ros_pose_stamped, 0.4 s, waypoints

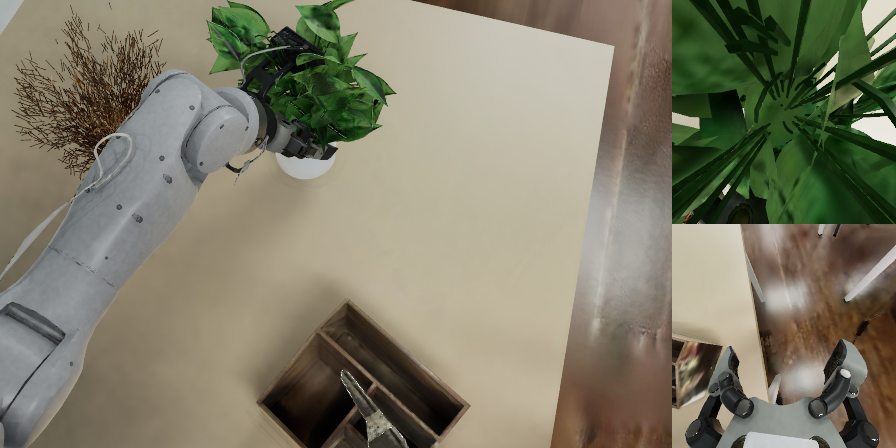R 462 -244 193, 81 13 -58, 14 -99 -3, 121. L 640 370 115, 64 -6 -76, -8 -100 0, 103. Camera 236 7 905, 36 27 -90, 60 -80 0
right_pose: {position: {x: 0.4623, y: -0.2436, z: 0.1934}, orientation: {x: -0.886, y: -0.056, z: -0.459, w: 0.043}}
right_gripper: {position: 0.1206}
left_pose: {position: {x: 0.6396, y: 0.3704, z: 0.1147}, orientation: {x: 0.938, y: -0.037, z: 0.344, w: 0.016}}
left_gripper: {position: 0.1030}

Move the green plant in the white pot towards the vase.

left_pose: {position: {x: 0.6399, y: 0.3752, z: 0.0911}, orientation: {x: 0.939, y: -0.035, z: 0.342, w: 0.014}}
left_gripper: {position: 0.0624}
